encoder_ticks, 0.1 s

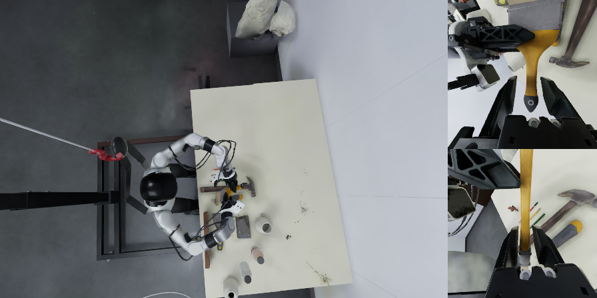R joints -85 -63 51 18 94 68 35, 311 -59 165, 12 83 -55, 63 -49 -61, 20. L joints -105 46 -65 31 18 -55 -37, 352 -31 204, 29 -70 -66, 25 72 -65, 38. Camera 283 -45 1360, 3 18 -98, 99 -11 1
1080,1332,2623,2254,3122,2822,2443,20,854,2568,1309,2401,2253,1423,1625,38

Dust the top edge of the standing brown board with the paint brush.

1079,1334,2624,2256,3118,2819,2455,0,854,2568,1310,2397,2246,1424,1623,40
